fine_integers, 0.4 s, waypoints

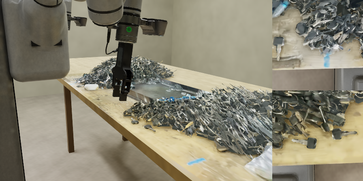R 138 -329 117, -14 0 -99, -2 -100 0, 39. L 139 348 138, -14 0 -99, -2 -100 0, 39. Camera -143 -946 298, 46 85 -25, 88 -47 0
13767,-32935,11744,-31329,368,2226,3898,13879,34817,13789,31308,-323,-2177,3874

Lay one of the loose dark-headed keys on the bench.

13776,-32930,11761,-31323,380,2202,3788,19279,28241,4695,30804,6024,-112,3791
